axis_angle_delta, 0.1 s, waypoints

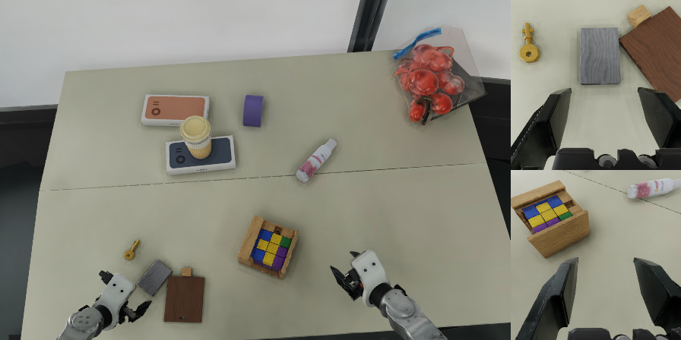R 279 -173 119, 68 52 -51, 60 -80 -1, 49. L 216 279 45, 53 -38 -76, -57 -82 1, 61. Camera 48 -8 1058, 43 3 -90, 3 -100 -2

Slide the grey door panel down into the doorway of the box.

right position: 0.1 -0.1 0.0; rotation: 0.01 -0.66 -0.75 0.3; gripper: 5.0
left position: 0.0 0.1 0.0; rotation: 0.51 -0.09 0.85 0.4; gripper: 6.2
